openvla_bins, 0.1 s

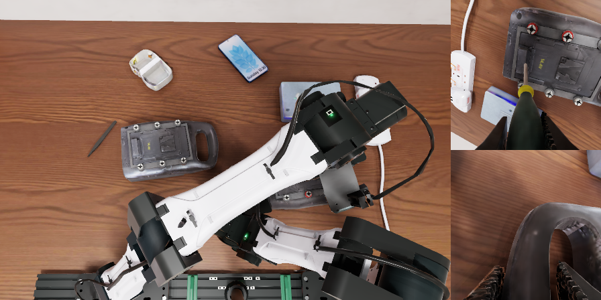R 57 78 772, 11 -54 83, 93 -25 -28, 34. L 192 19 590, 28 19 94, -91 36 20, 20. Camera 792, 1 -33 -94

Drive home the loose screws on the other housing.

128 128 128 128 128 128 1 130 133 126 125 126 124 0
